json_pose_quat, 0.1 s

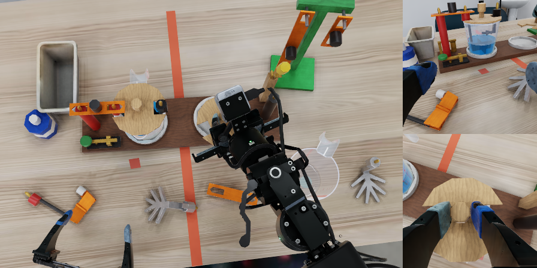R 336 -86 106, 72 20 -66, 27 -96 1, 17. L 184 154 94, 92 -39 6, -38 -92 -6, 93. Camera 132 -15 817, 24 -4 -97, -15 -99 0
{"right": {"position": [0.336, -0.086, 0.106], "rotation": [0.052, -0.903, -0.128, -0.408], "gripper": 0.017}, "left": {"position": [0.184, 0.154, 0.094], "rotation": [0.125, 0.668, -0.154, 0.717], "gripper": 0.093}}

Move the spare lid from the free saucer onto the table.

{"right": {"position": [0.292, -0.100, 0.150], "rotation": [0.045, -0.902, -0.105, -0.417], "gripper": 0.000}}
